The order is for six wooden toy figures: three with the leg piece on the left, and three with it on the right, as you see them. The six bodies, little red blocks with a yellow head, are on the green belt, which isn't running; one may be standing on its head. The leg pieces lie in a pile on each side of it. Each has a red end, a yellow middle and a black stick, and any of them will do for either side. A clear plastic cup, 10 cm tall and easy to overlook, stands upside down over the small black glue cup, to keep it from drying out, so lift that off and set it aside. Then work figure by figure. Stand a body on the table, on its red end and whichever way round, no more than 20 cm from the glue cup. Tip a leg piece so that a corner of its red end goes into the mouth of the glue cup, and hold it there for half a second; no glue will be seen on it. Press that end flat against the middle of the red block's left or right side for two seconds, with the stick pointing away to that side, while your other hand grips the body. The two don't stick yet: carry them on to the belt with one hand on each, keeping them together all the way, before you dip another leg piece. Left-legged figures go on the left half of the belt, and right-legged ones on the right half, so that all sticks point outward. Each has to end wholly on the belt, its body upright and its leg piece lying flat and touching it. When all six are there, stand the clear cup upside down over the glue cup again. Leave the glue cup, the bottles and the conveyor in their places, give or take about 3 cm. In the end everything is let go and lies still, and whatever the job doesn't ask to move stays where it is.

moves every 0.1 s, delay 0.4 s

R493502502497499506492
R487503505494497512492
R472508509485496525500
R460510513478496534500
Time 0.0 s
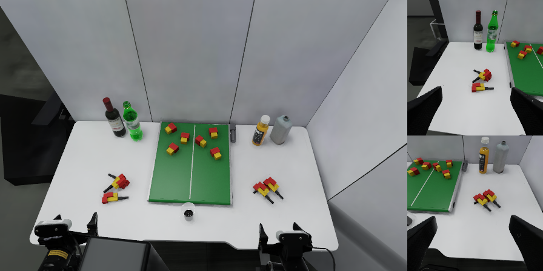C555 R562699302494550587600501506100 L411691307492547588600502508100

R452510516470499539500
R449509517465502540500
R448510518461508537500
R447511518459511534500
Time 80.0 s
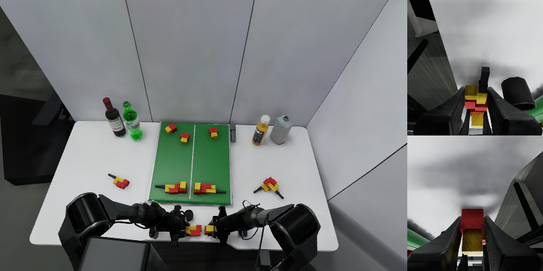C555 R514754313450587504497503400027 L491753312549587500501499600032

R501501500499500499490 L510500501500501499490
R500501501 L508498502
L505498501
L505497501
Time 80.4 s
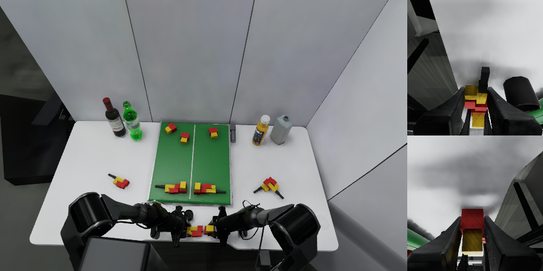C555 R514754313450587504497503400027 L493754312549587499502500600032

L505497501
L505497501
L505497501
L505497501
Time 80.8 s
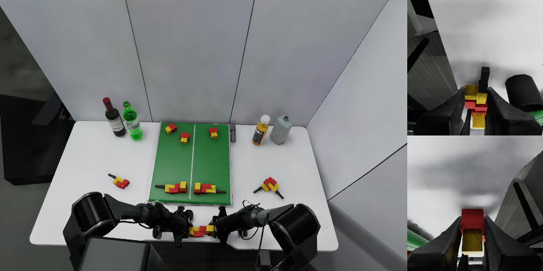C555 R514754313451587504497502400027 L494754312549587499502500600032

L505497501
L505498501
L505498501
L505497501
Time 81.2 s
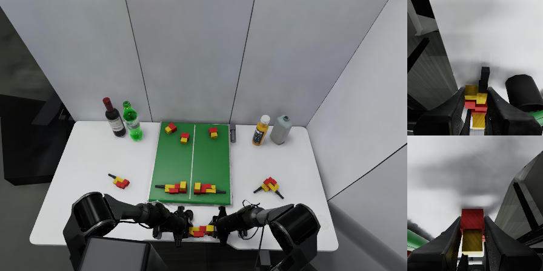C555 R514754313451587504497502400027 L494754312549587498502501600032

L505497501
L505498501
L505498501
L505497501
L505497501
L505497501
L505497501
L505498501
L505497501
L505497501
L505498501
L505498501
L505497501
L505498501
L505497501
L505497501
L505497501
L505497501
L505497501
L505497501
R499497501500500501490 L505494501
R499493501 L504491501
R497484500 L504482501
R495475501500500503490 L503475501
R494464502501500504490 L501466501
R493458502501500504490 L500462501
R493454501500500503490 L500458501
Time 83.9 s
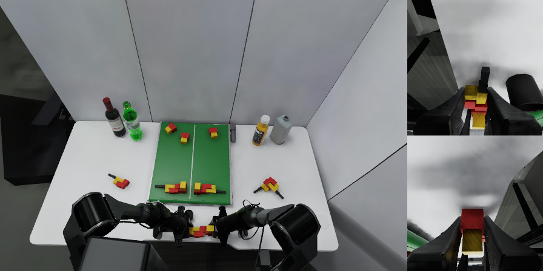C555 R515754313451587503497501400027 L494754312549587498502501600032

R494453502 L500457502
R493455506 L498459506
R491457510 L496462510
R488464518502501502490 L492469518502499500490
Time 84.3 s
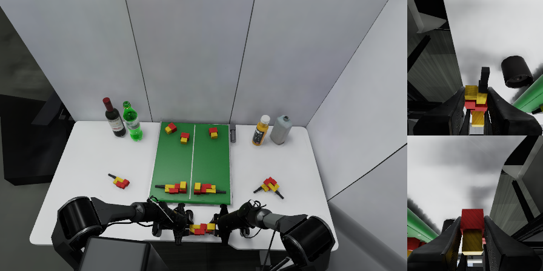C555 R515745313451587503497502400027 L495744312549587499502500600032

R485469525502501503490 L489475524
R481477531502501503490 L485483531
R478483535502501503490 L483489534
R477487536502501502490 L481494536
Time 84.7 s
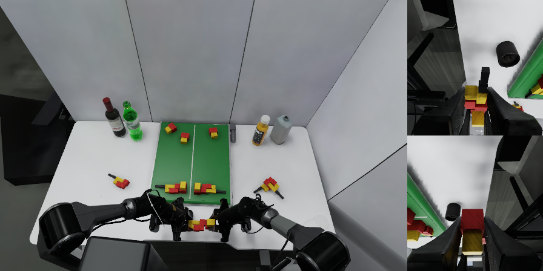C555 R514734314451587502497500400027 L494733313549587497503502600032

R477489536 L482496537
R478491536 L483498536
R478491536 L483498536
R478491536 L483498535
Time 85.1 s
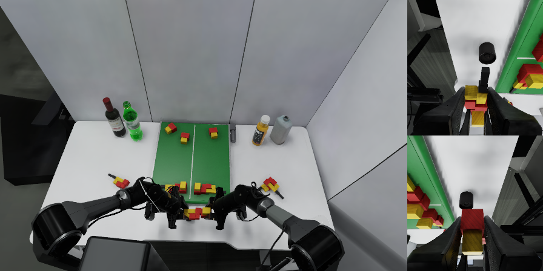C555 R509729324450587503497502400027 L489728323548588499502501600032

R478491536 L483498535
R478491535 L483498535501500499490
R478490535501501503490 L483498535
R478490535501501503490 L484498534
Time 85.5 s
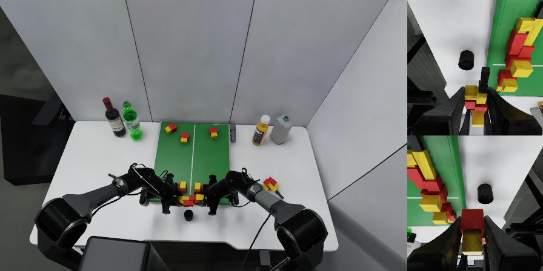C555 R503729336451587504496502400027 L483728335548588499502500600032

R477490535 L483498534
R477489534 L483497534
R477489534 L483497534
R477490533 L484498533
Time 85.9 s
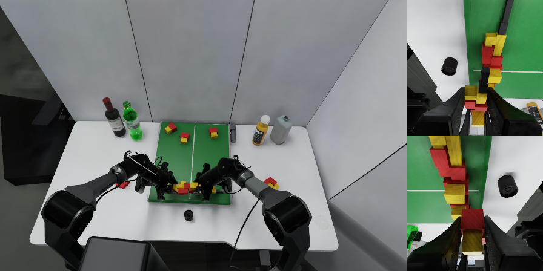C555 R498729347450587504496502400027 L477728347548588499502500600032

R476491532 L484499532
R478496529 L485504529
R479500526 L486509527
R483509520 L490518520500502500490
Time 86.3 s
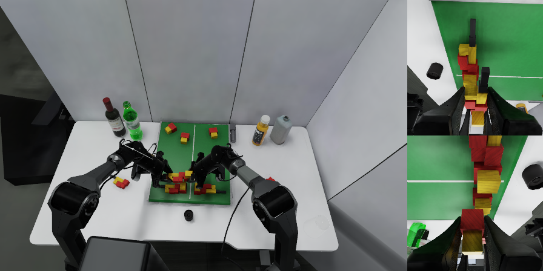C555 R492728360450587504496502400027 L471728359549587499501500600032

R485516515 L493524515
R489521509 L497529509
R491522506502500503490 L498531506
R492517506504500503490 L499527506
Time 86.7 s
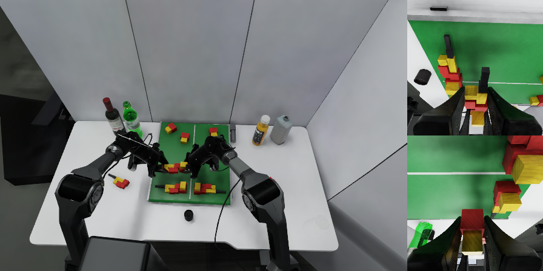C555 R487731370450587504496502400027 L466730369549587499502500600032

R493514504503500503490 L500523503
R493506503503500503490 L500516502
R493500502502500503490 L500510502
R493495502502501503490 L500504502
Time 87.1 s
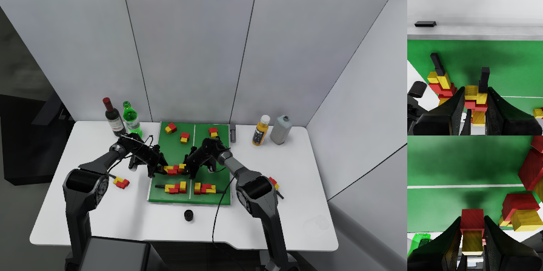C555 R486741372451587502496500400027 L465740371548588496505501600032

R493492501502501503490 L500502501
R493493501502501503490
R493493501502501503490
R493493501502500503490
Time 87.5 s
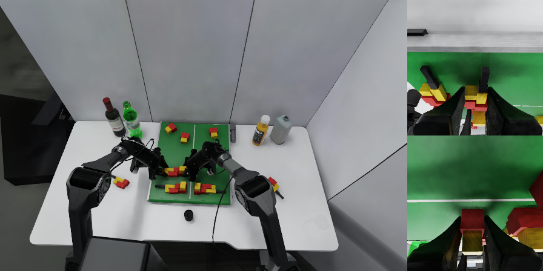C555 R486746372451587502496501400027 L465745372548588497505501600032

R493493501502500502490
R494493500
R495494500
R495494500
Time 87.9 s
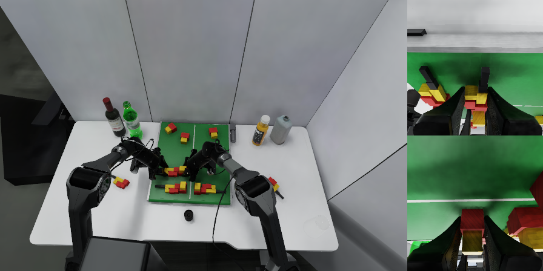C555 R486746372450587503496501400027 L465745372549587498504500600032

R496494500
R496495500
R497495500 L502499500
R497495500 L502499500
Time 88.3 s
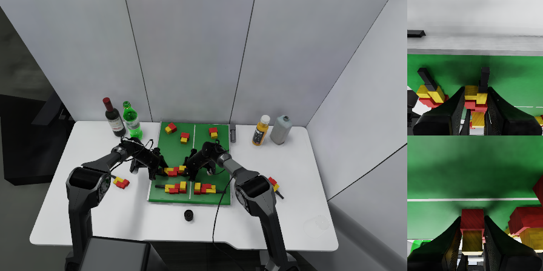C555 R485746373450587504495502400027 L465746372549587499503500600032

R497496500 L502499500
R500496500 L501502500500500498490
R503496501 L501505501500500496490
R504496501 L501506501500500496490
R506497501 L501507501500499496490
R505499501 L501507500
R504500500 L500506500
R503500500 L500506500
R503500500 L500506499
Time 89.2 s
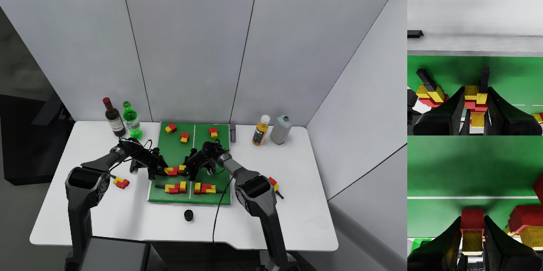C555 R486745373450586504496502400027 L465746373552586499503499600032

R503500501 L500504500
R503500501 L500502499
R503501501499501500523 L501501499
R503500501499501499523 L503501499
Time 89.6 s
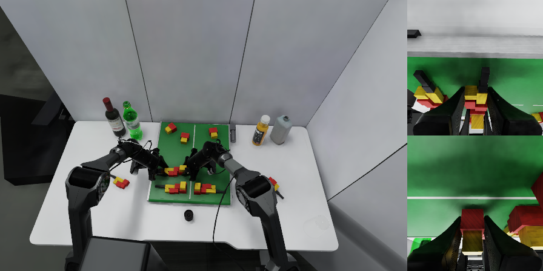C555 R486745373450586504496502400027 L465747373553585499502499600032

R503501501499501499519 L503500499
R507505502
R508507502 L496500502
R507507502 L495500502
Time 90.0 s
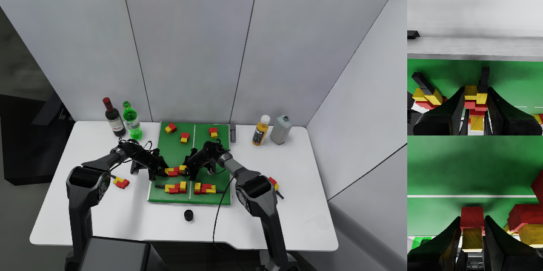C555 R485744373448586504496502400038 L466747372554584499502500600032

R506506501 L495500502501500501523
R505505501 L495500502501500501523
R503504500 L495500502501500501519
R501504499 L495500502
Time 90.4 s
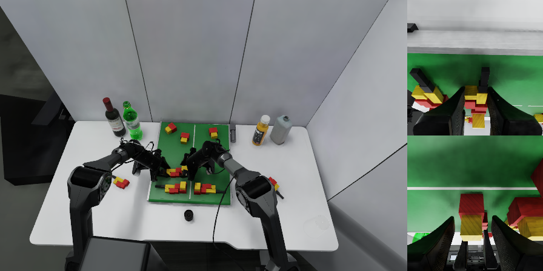C555 R484743373448585505496503400049 L467747372554584499503500600032

R500502499 L496500502
L497500501
L498500501
hold
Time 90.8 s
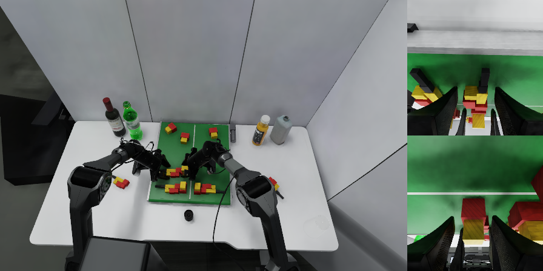C555 R486744373449586505495503400049 L467747372554584499503500600053

hold
hold
hold
R501497499 L499497500
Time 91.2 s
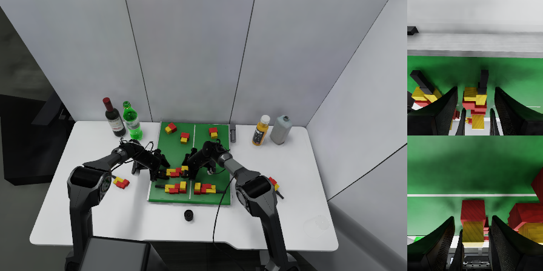C555 R486744373449586504495502400049 L466747372553584499503500600053

R502495499 L498494499
R505486498 L495484499
R508476498 L492474498
R516468498505498498500 L493467500505503500500
R522466497509495495500 L494464503510506500500
R534475495517489487500 L502471512523513502500
R543486493524483480500 L508478517533519504500
R549495493530476475500 L512487524541523509500
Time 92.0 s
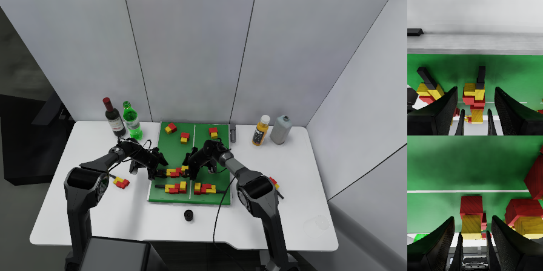C555 R487740372450586504496502400049 L464743373553585500503498600053

R550497495534471473500 L517490528545524512500
R550498495534467473496 L520490529545525516495
R550497495533464473500 L520490530545525519495
R550497496531462473500 L519491530543524523500
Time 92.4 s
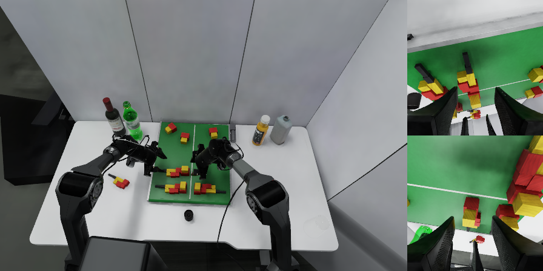C555 R498732370462592513509518402049 L464735376552585514517474595053

R549497496529460473500 L518492530542523527500
R551497495527458473500 L517495529540521531500
R553498494525457472500 L517499528538520534500
R557499493523456472500 L516501526534517535500
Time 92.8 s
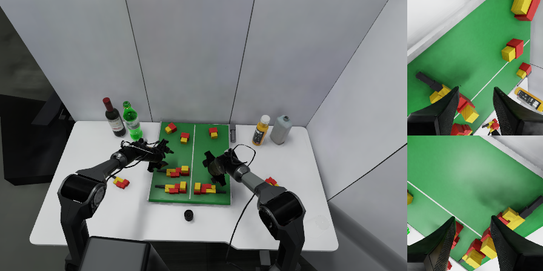C555 R515732366483592534551538423046 L470733385546579540549439563049

R536499495515469482500 L512500519524512527500
R536500494514468482500 L512498521524511529500
R545501491513466480500 L513497523524509532500
R559504487514460475500 L515497526527510537500
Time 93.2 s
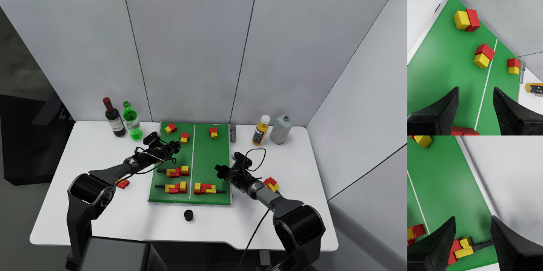C555 R533732362492585552588531464046 L476732394535568564579442518049

R566505486513459473500 L513498520521507531500
R567506485512459473500 L509498515515504524500
R563507483509460476500 L506496508509501513500
R559509481506461479500 L504495504505500505500
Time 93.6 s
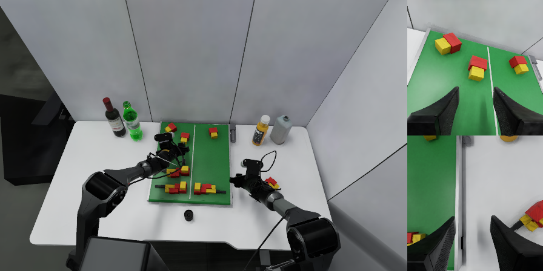C555 R549733359491579560599511501046 L480734400524558577596472492049

R543509482503468485500 L504495502
R528509484501475491500 L504496502
R511504492501485496500 L504496502
R501501497501491499500 L504496502
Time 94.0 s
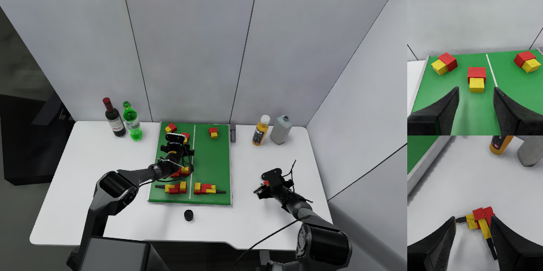C555 R574736354489576564590480539046 L482735404515550585598499483049

R496500499501496501500 L504496501
R495499500501497502500 L503498500
R495499500500497502500
R495499500500498502500
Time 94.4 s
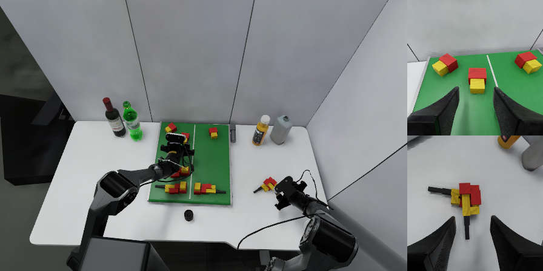C555 R585739349483577561575470559046 L482735405515550586599500483049

R496500500
R498500500
hold
hold
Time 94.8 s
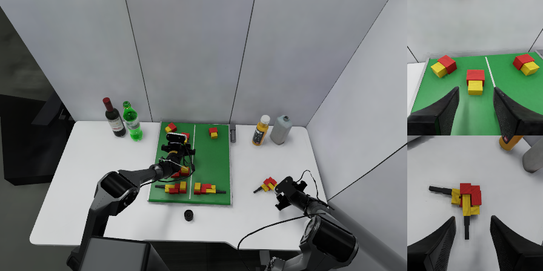C555 R585738349481577561573470561046 L483734405515549586599499483049

hold
hold
R500506503499499502500 L501505504
R501512507498498503500 L501511509
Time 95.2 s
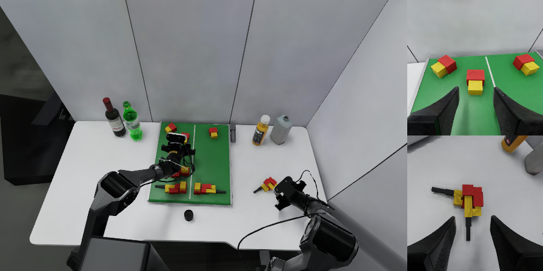C555 R584738349480577561573470562046 L483734405515549586599499483049

R500521512498498503500 L501519515
R500526515 L500525519
R499525515 L499523518
R499521513 L498521516
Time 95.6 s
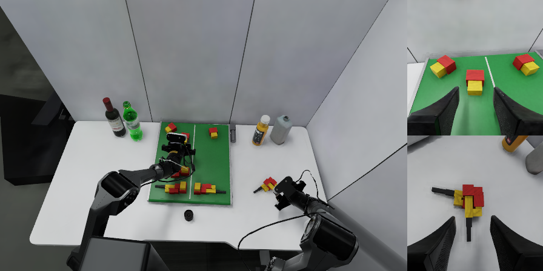C555 R584740349479577560573472562046 L484735405515549586599499483049

R500512509 L497512510
R501505505 L497505506
R502501502 L498502503
L498501502
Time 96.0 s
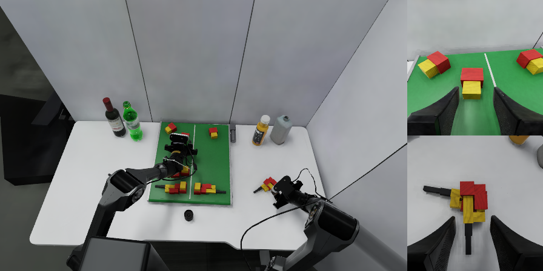C555 R584748353475577558574476563046 L485742410515548586598499483049

L497501501
L497502500
L498502500499500500460
L499501500499500500460
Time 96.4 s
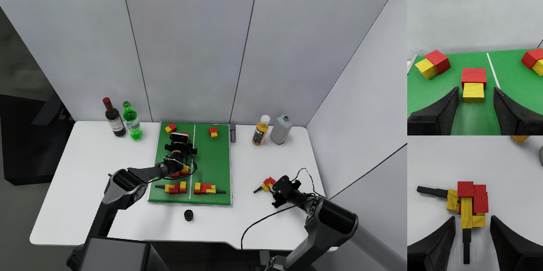C555 R584750354475577559574476563046 L485744412515548587599499483049

L499501500499500500466
L500501500499500500473
L500501499500500500473
L500501499500500500473
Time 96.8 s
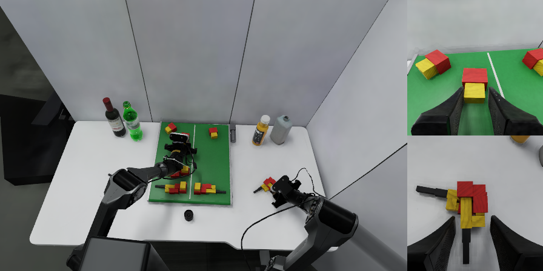C555 R584750354476577559574475563046 L484744412515548586599499483031

R499500500500500500460
R500500501500500500460
R500500500500500500469
R500500500500500500470
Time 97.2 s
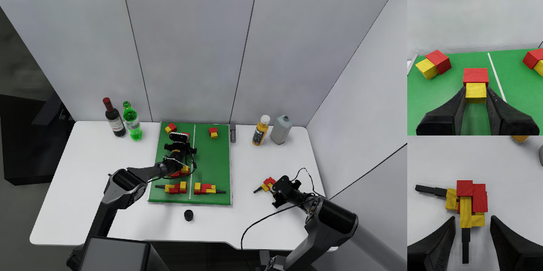C555 R584750354476577559573475563046 L484744412515548586599499483028

R500500500500500500470
hold
hold
hold
